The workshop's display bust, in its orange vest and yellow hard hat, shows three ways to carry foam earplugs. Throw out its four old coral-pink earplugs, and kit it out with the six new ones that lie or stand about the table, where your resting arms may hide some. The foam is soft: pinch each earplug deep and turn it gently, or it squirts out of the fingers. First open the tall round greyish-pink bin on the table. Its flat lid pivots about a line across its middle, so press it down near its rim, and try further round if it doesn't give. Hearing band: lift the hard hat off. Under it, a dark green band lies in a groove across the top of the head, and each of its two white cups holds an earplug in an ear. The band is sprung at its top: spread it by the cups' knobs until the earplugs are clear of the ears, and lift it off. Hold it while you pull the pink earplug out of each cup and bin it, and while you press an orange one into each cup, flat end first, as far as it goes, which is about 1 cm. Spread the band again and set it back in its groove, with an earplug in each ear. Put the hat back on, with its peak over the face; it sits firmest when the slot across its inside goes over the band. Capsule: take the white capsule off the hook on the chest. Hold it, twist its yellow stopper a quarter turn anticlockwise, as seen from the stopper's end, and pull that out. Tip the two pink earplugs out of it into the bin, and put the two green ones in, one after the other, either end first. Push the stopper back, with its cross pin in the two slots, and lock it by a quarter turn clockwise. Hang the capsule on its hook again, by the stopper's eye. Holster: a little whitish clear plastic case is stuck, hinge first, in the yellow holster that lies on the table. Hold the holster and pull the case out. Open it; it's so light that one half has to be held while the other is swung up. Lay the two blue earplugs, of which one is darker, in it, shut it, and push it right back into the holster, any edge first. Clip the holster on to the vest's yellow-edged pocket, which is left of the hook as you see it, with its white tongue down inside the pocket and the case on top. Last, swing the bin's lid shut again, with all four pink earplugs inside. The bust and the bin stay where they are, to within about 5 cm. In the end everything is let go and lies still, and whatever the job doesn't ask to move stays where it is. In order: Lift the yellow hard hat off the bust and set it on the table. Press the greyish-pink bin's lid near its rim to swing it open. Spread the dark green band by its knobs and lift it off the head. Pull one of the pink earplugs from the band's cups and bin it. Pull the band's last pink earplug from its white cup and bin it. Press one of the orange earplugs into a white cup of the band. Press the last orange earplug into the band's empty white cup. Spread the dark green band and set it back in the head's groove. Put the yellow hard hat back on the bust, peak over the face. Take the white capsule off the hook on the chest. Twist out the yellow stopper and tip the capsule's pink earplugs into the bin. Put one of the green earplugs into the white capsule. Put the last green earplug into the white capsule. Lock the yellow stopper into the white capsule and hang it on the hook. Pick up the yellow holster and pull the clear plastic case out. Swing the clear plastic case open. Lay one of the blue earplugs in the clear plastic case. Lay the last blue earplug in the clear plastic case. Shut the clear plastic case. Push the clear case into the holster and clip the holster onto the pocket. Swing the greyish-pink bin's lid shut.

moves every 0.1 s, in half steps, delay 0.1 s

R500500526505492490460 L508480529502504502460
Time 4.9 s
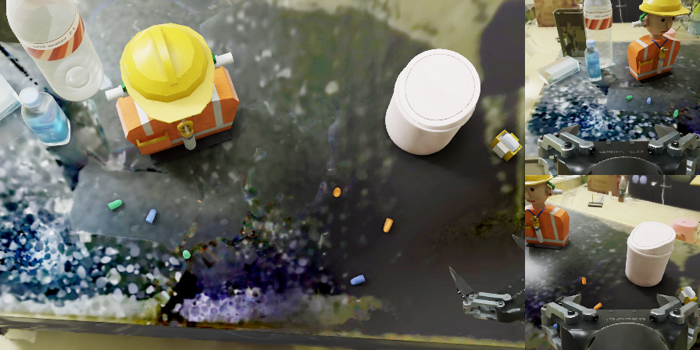C572 R576753305464557573588496547104e601716162 L416754271507558581600501491103e451718131

R500502552510484479460 L518460558504508502460
R500502584517474467460 L527434590510514505460e398532548
R500504604521466459460e618500615 L532422607512516507465e334490548
R501504618513466461460e627488650 L538426611510514507478
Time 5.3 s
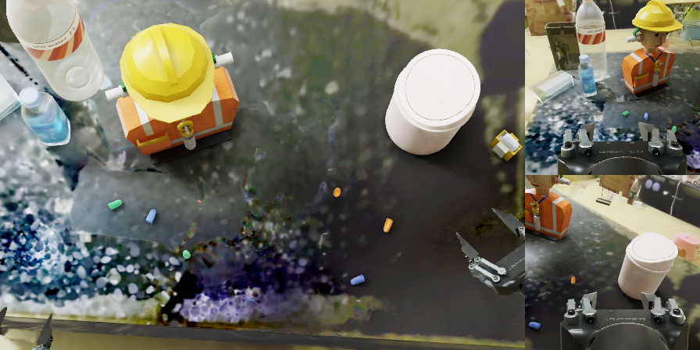C572 R576752321464557574574470560050e616717178 L420743287511554584599504485052e433719139

R503510621501468466460 L546436608508510507489
R504506627488470473466 L552446610508502505500e333448610
R510510627476474476479 L560454611508496503500e365470636
R512504631467478481494 L568462611510490503500
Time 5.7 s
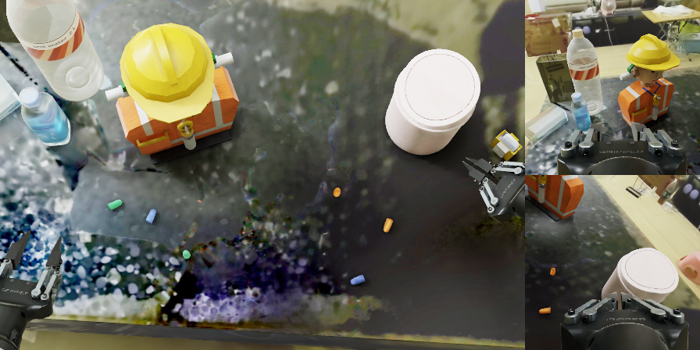C572 R575755342461568562553462576003e635712210 L427732307510550586599507485041e402712156

R516504630459482485500 L569462616512486501500
R520502636455484485500e448470733 L579466616510482497500e483556695
R519498648447484486500e398476753 L579470618512478497500e525568700
R513490645449486486500e375458747 L585472619512478497500
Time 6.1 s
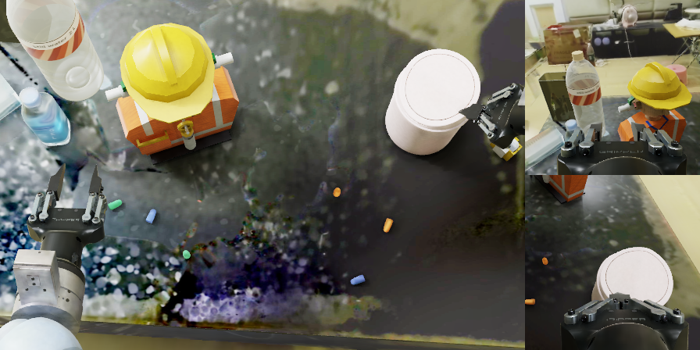C572 R575759364461586533538482591000e633700255 L441726333494543590600507503041e398723196

R513482639453486486500e358428734 L585478619510474495500
R515476593471492490500e404430649 L581480617511472493500
R521478546488502495500e461450563 L580484614510472495500e617522653
R519494513 L565490599508476497500e590494629
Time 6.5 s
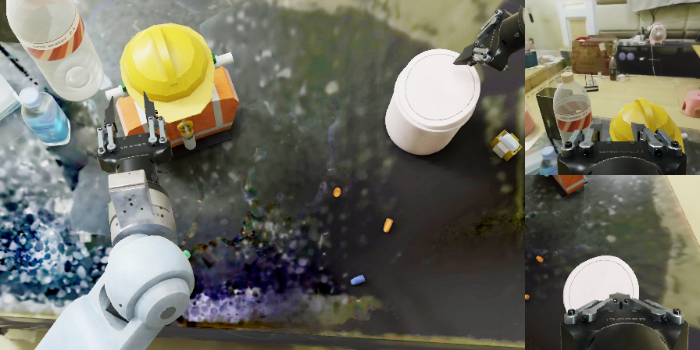C572 R576755382464592512531499595000e618694283 L457721356476536590597501525041e418736229

R506504498 L554490586506480498500
L526496548502488500500
Re504488502 L511502517e508492521
Re504488502 L494502502e492494505
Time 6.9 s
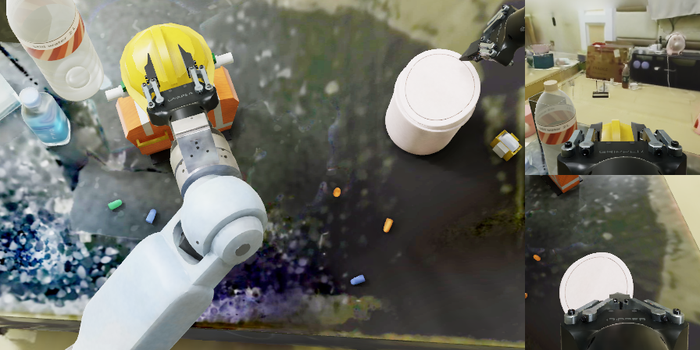C572 R576756381464592512531500595000e618692284 L464720367469534589594500533041e430735244

hold
hold
hold
R502518502 L495512514
R502536502 L490526525
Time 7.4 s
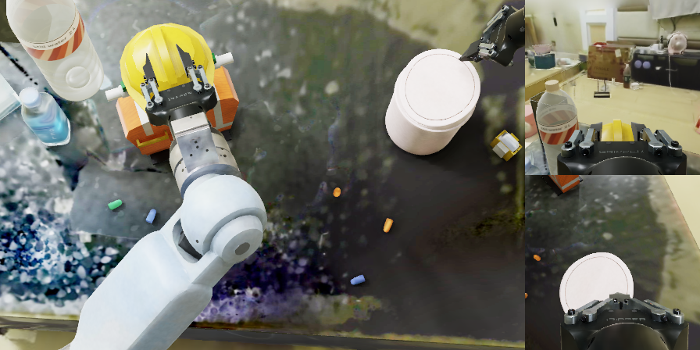C572 R577757382464593513531499595000e618692284 L464721368469534589594500533041e429734245

R500550496 L486534531
R496548494 L488534529e477482510
R496530494e504494498 L493522517e475480512
R491524489e508490497 L495506508502500502460
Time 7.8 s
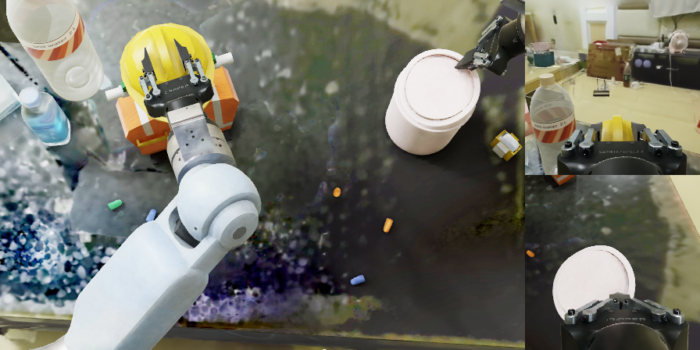C572 R576765381464592512532500595000e618694283 L461727373469534589594500533041e427732246

R497522490 L502498502502500500460
R491524487 L500500500500500500472
R493518489 L500500500500500500487e487488507
R493510491 L500500500500500500487e485486509
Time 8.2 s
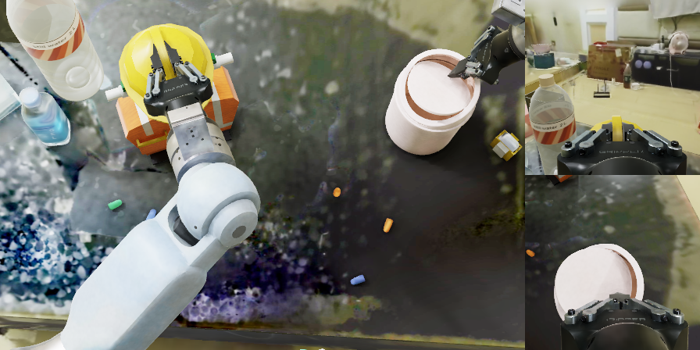C572 R575769380464593512531499595000e619693282 L461727373469534589594500533014e425731247

R491506491 L500500500500500500487
R491508489e510488497
R493506489e510486497
R497506490
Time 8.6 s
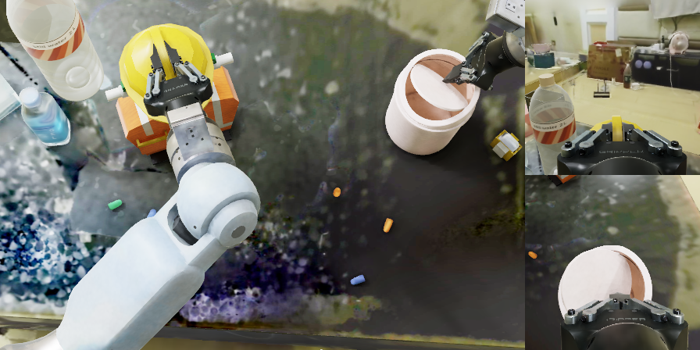C572 R573770378464593512532500595000e620693281 L461727373469534589594500533014e424729248

R490504493
R491508491 Le492490505
R494504494 Le492490505
R498502496
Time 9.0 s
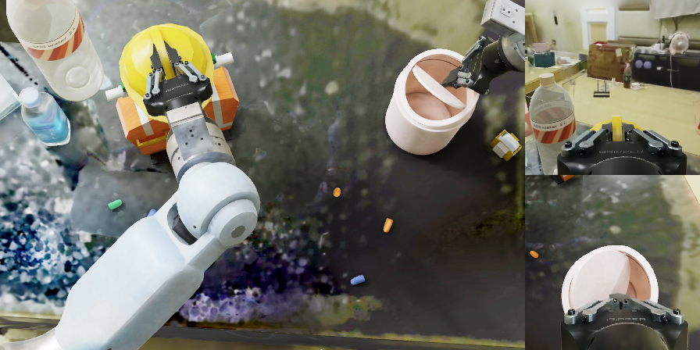C572 R572771377465593512531500595000e621693280 L461727373469534589594499533014e423729248

hold
hold
hold
hold
R510470499 L500478500
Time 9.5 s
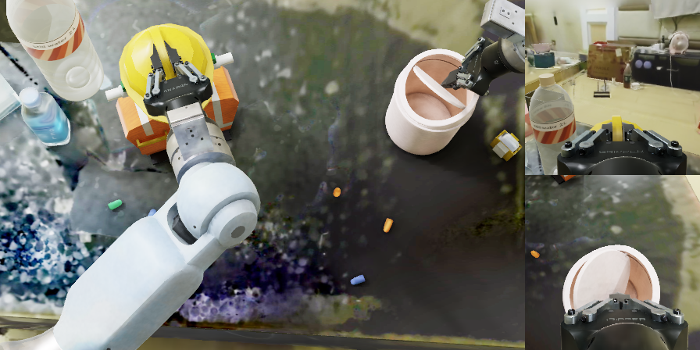C572 R572771376464593512531500595000e622692280 L461727373469534589594499533014e423728249

R518440497 L500454500
R532404502 L492418495502502500490
R536388501 L487394489506506500490
R516386503508494501535 L454424450510516499490
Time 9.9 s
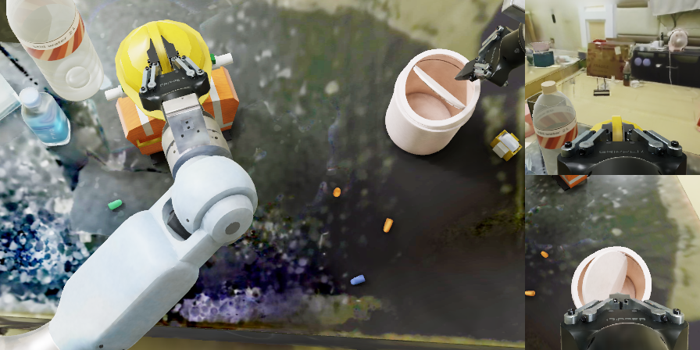C572 R577757375464593511531501595000e625688279 L461719372470535589595501532014e420726247

R488396501514490503535 L426468416512524499490
R430444499522480506527e517480487 L410498397512526501490
R388484501529472508509e509502489 L422500398512530499490e352418316
R368512490528468506500 L415512405510528501490e372386312
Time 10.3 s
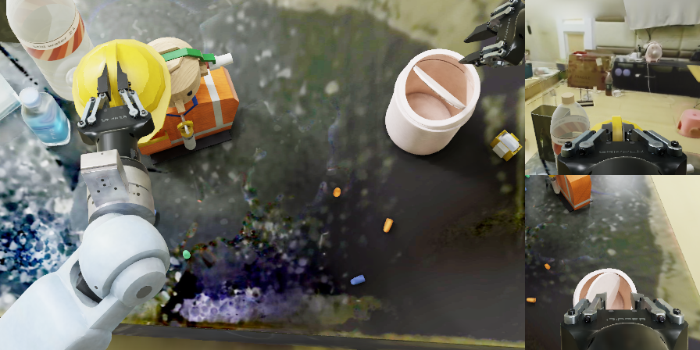C572 R567741377459588521520486597034e628683277 L444714354490528596599497511014e394714220

R368512492528470506500 L410528413508526503490
R368510494529470508500 L407554433504524504490
R368510492529470508500 L404572449502522506490
R370510492529472508500 L402592468498518504490
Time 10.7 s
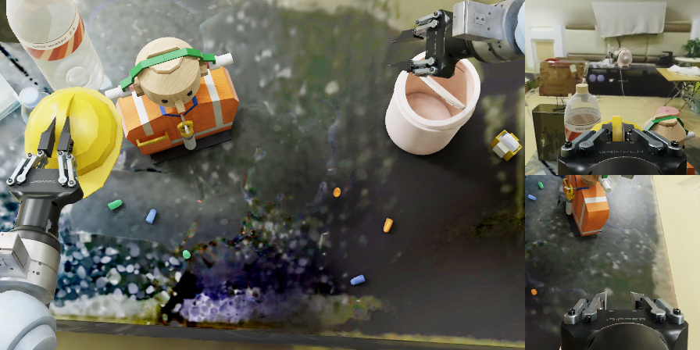C572 R540743377449580530502465594034e626689277 L427723339509523597600497491014e377691192

R368508494529472508500 L403602481496516504490
R372510494527472508500e461552517 L410608495494512504490
R372512492527470508500e453556516 L411612503494510506490e510546497
R372510494527472510500 L419608512496510504490e518570503
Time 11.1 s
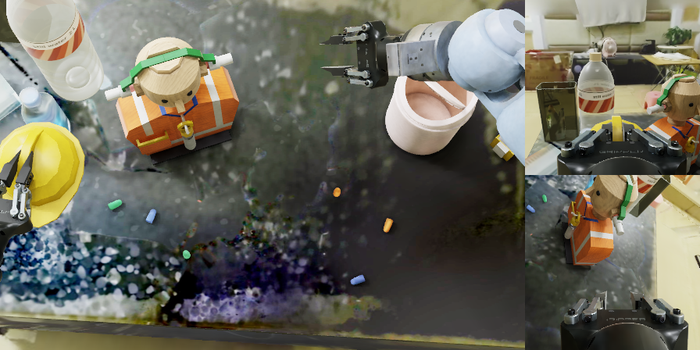C572 R514745376437570535486445582034e619697280 L411745337521528594598499479014e377686187

R376508497527474510500 L415608514496508502490
R394512496523476508500 L414604518496506502490
R412514497520480506500 L414604520496506504490
R456510503512490503500 L427592516496506504490
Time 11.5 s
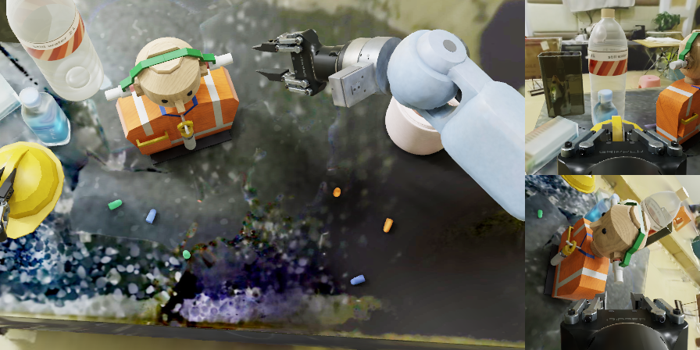C572 R490746376427558536476430567034e610703284 L397769339528532591596499471014e381700191

R488506499e488514499 L433584515498506502490
R504504504e494510498 L455562513e530558532
L469552510e526548524
L485542507
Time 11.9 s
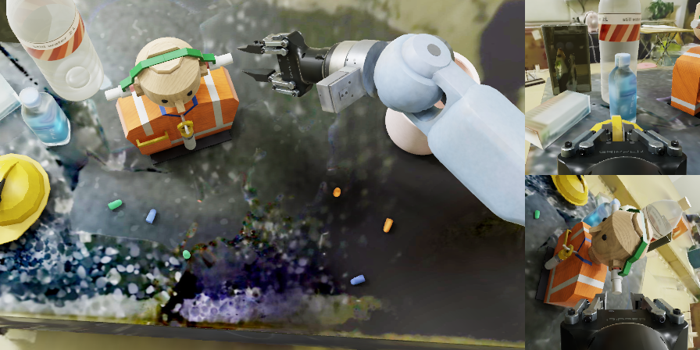C572 R489746376426558535476429566034e608706284 L389783340531534589595500468014e385710197

L494542506
L500522506
L500502506
L500500502498500500523
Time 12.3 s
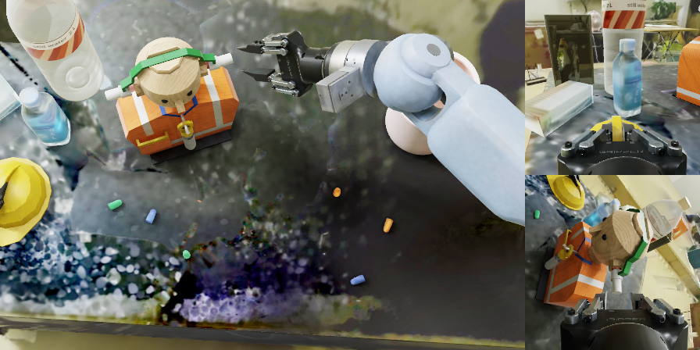C572 R489746376426558535476429566034e608706285 L388790341530533589595500468014e388715200

L500500502498500500523
L500498500500500500519
L502500500500500500506
hold
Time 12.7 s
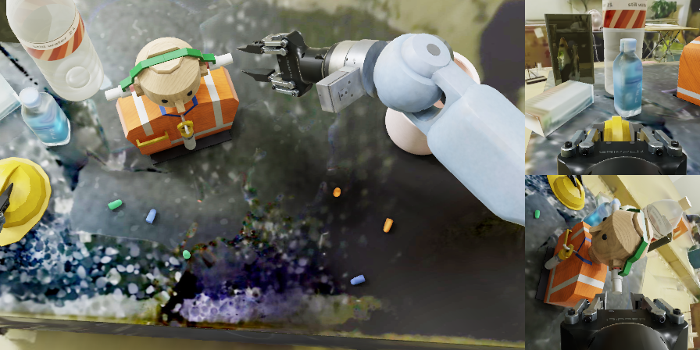C572 R489746376426558535476429566034e608706285 L388790341530534589595499468035e388715200

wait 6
L497482490
L493464481
L490452479
L496452480
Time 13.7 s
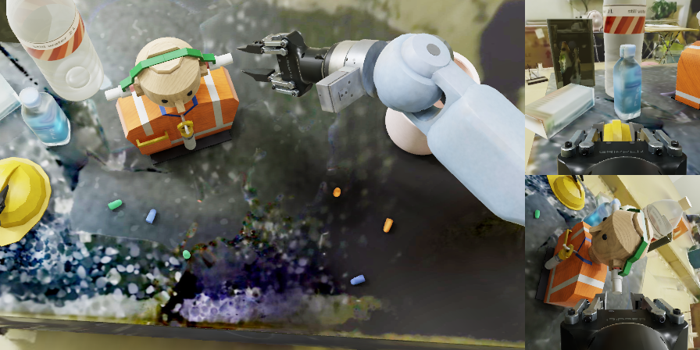C572 R489746376426558535476429566034e608706285 L387785339530534589595499469036e386712197

L524456498501510514500
L549460516504518526500
L582442534507526535500
L593434539507528545500
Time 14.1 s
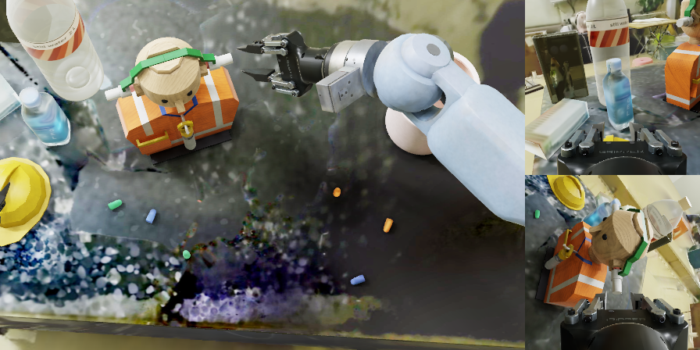C572 R489746376426558535476429566034e608706285 L395777340533539586589517458036e382705195

L601420546508532547500e493486517
L607422544508534547500e498496524
L605418546510532547500
L609418546508532547500
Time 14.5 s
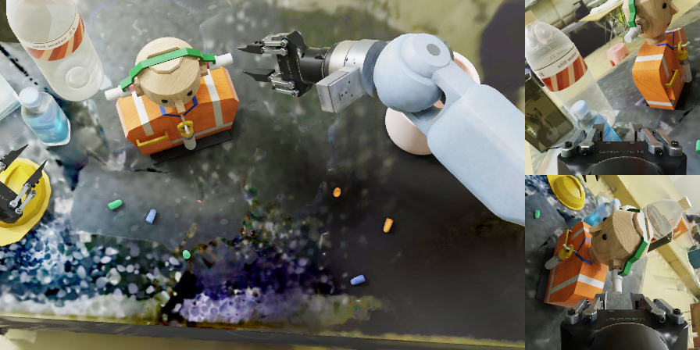C572 R489746376426558535476429566034e608706285 L411765347535547581569545444036e381702199

L609422544507534545500
L607420544509534545500
L585434537509526539500
L574444530506522531500e512508553
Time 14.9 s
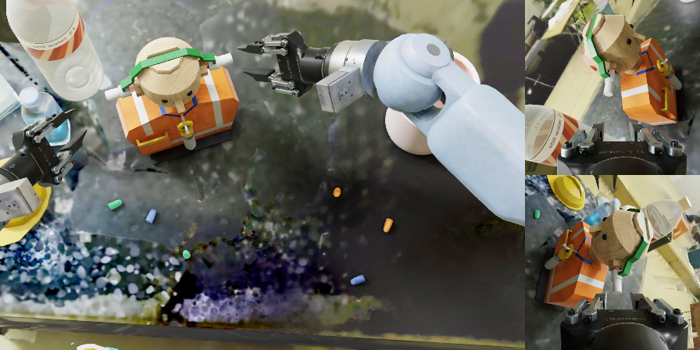C572 R489746376426558535476429566034e608706285 L431751355535556575535566434036e381702210

L539472515503512516500e510510531
L515482509
hold
hold
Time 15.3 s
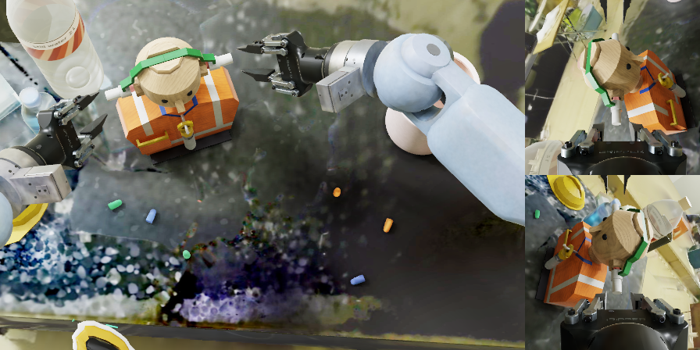C572 R489746376426558535476429566034e607706285 L438746358535558574524571433036e383703216

hold
R488508505 L503510512
R479516508 L508516521
R477518508 L516518521
R489510507 L509508515
R491506507 L507506513
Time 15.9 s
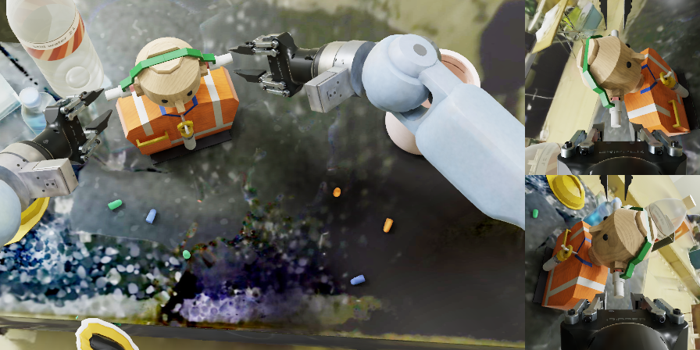C572 R485749377426558535476429566034e604707286 L439749361535558574524571433036e385705219

R489506507 L507506513
R488506505 L509508511
R492506505 L505506510
R493504508 L505506510
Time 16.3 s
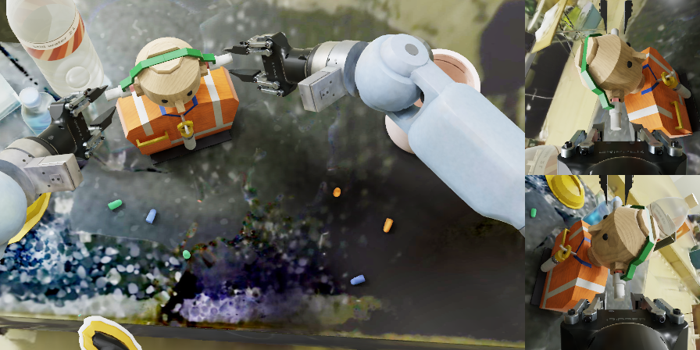C572 R483751378426558535476429566034e602708287 L440751364534558574524571433036e386707221

R494506506 L507506511
R492506505 L507506511
R494504504 L505502508
R496500504500500500466 L504500504500500498465
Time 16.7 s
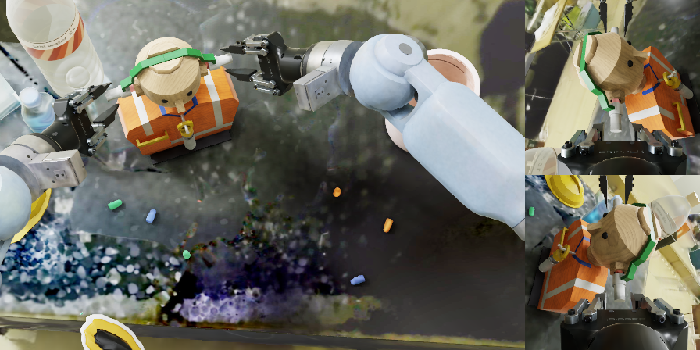C572 R482753379426558535476429566034e601708287 L441752365534558574524571433036e387707223

R500498504500500500465 L504498502500500498465
R500498502500500500477 L504498502498500500476
R500498500500500500486 L504500500498500500487
R500498500500500500486 L504500500500500500487
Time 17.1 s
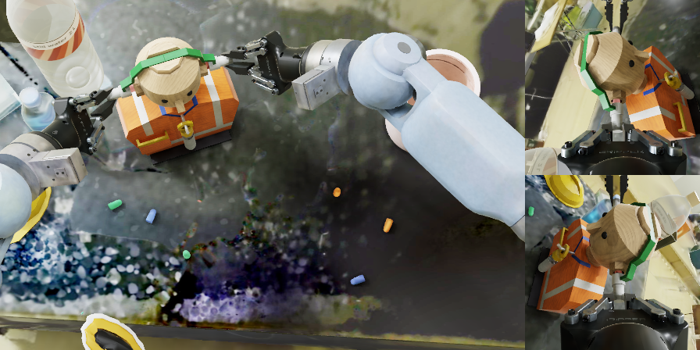C572 R482753379426558535476429566015e600708288 L441752365535558574524570433014e387707223

R500498500500500500486 L504500500500502500487
hold
hold
hold
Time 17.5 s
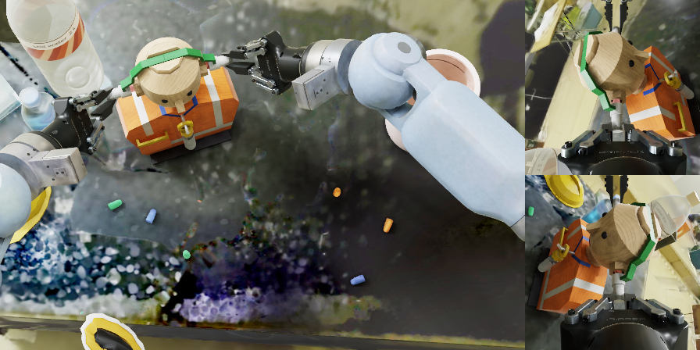C572 R482752379426558535476429566015e600708288 L441752366535558574524570433014e387707224

hold
R504492500503500492490 L498492498497500508490
R508486503505500482490 L494486498495500516490
R510480505508500481490 L492480497494500520490
R508480505509500481490 L492478497494500520490
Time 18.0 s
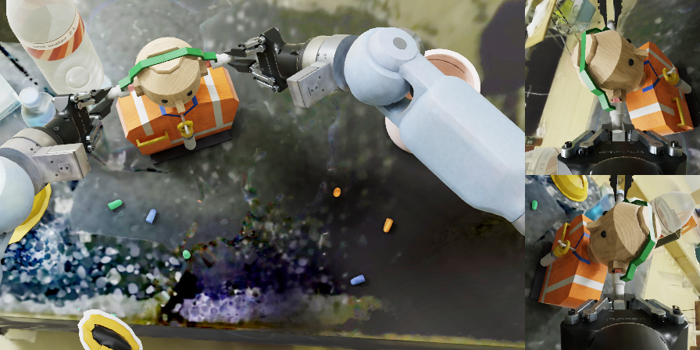C572 R483750380432564537469430564015e600705290 L440750365529564571517570431014e387705226

R508482503509500481490 L492478495493500517490
R508480503508500481490 L494476498493500517490
R506468502505500488490 L496466500497500512490
R502458502 L500454502
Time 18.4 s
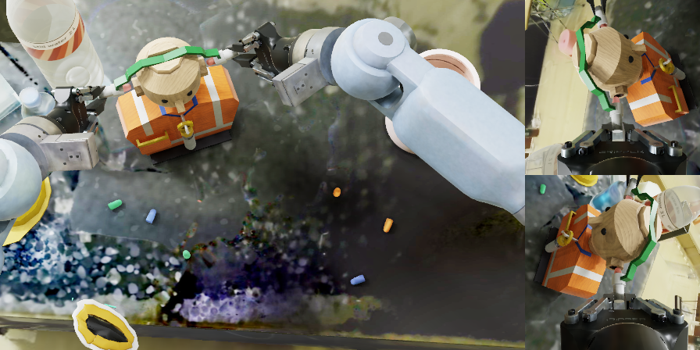C572 R485746380440570540461431561015e600700292 L438746364521570568510568427014e386701229

R500450494500500502490 L502446494502502500490
R503442488 L505438488502500496490
R504460478499500510490 L512458479505500490490
R502482470497500516490e526526472 L518480473507500485490e495518462
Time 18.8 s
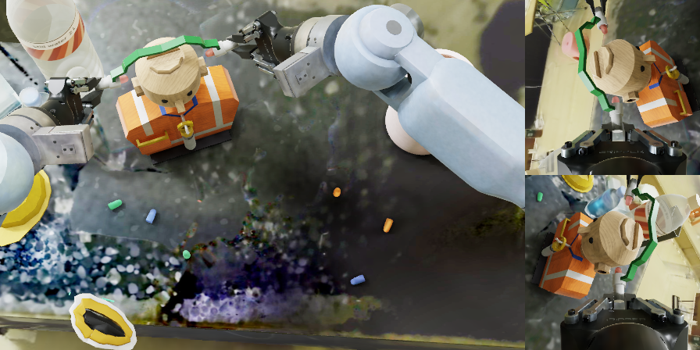C572 R485737378439568540463431562015e601698293 L439737363523569569511569428014e385699229

R504506476495500510490e514526479 L512502479503500490490e498520472
R504506480497500510490 L511504481503500490490
R504502480497500512490 L511500481505500488490
R504508478495498510490 L512508479505500490490
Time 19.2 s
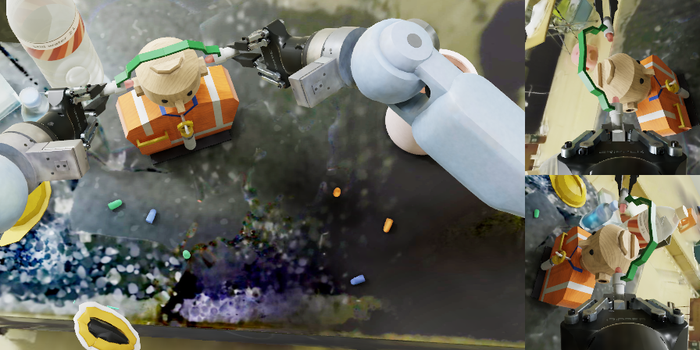C572 R485736373432563538470429564015e605702288 L443736358530564571518570430014e384701223

R503506488 L505504488
R503504490500500504490 L503502490502500496490
R503502490500500506490 L503500490502500494490
R503504488498500506490 L505502488500500494490
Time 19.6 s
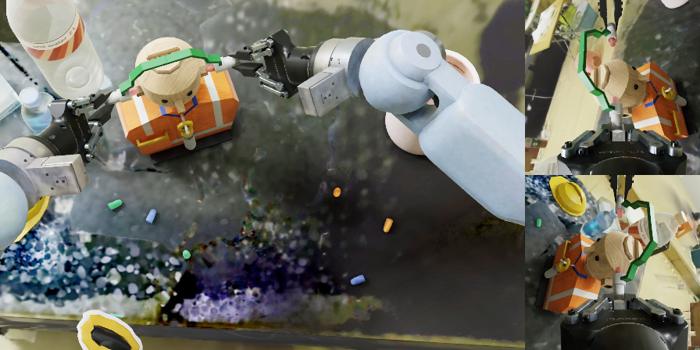C572 R485737370429561536472429565015e608704286 L444737356533561573520570432014e383702219

R503502490498500506490 L505502490502500494490
R501500490500500506490 L505500490502500494490
R501504486498500506490 L505502488502500494490
R501502492 L505500492
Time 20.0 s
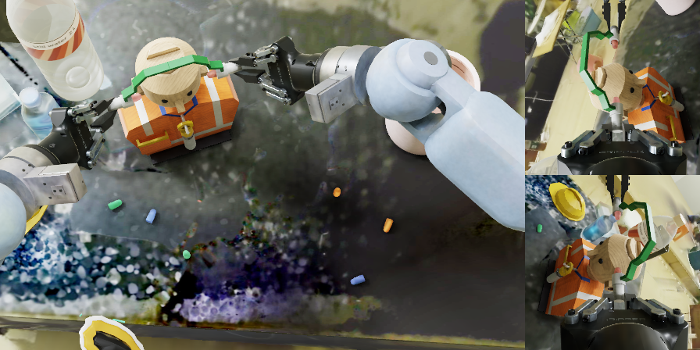C572 R486737368427558535475429566015e609705284 L445737354535559573523570433014e383703216

R498500496500500502518 L502498496
R498498498500500500518 L502496500
R498500498500500500515 L502496500
hold
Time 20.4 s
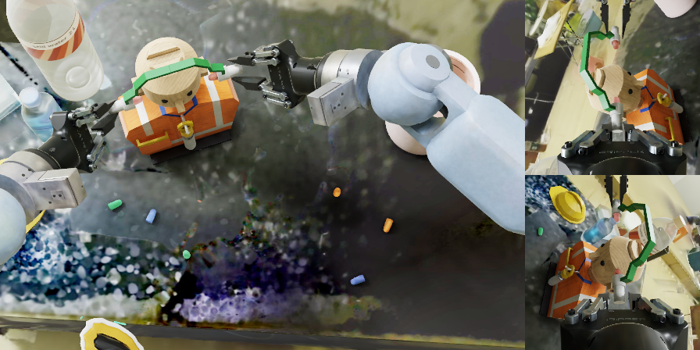C572 R486737367427558535475429566029e610705283 L446737354535558573523570433014e383703215

hold
hold
hold
hold
hold
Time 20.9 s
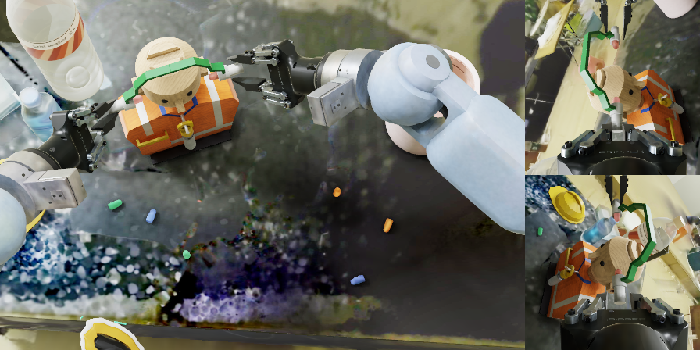C572 R486737368427558535476429566031e610705283 L446737354535558574524571433014e383703215

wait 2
R512490495
R523482490
R529478490
R527478486
R518500477489506509486
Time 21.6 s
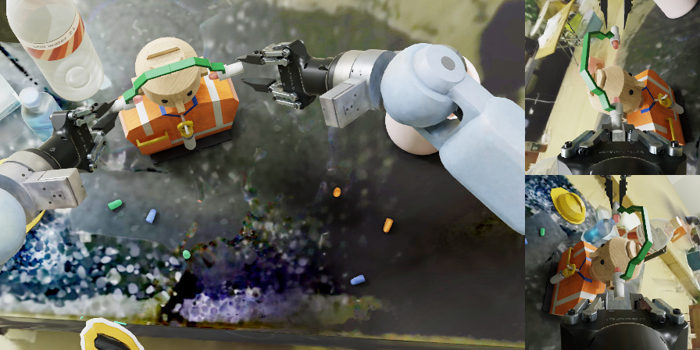C572 R490734366427558535476429566031e613705281 L446737354535558574524571433015e383703215

R508522471479514518486
R505546454466520525490
R506548446459524533500
R508556442455526535500
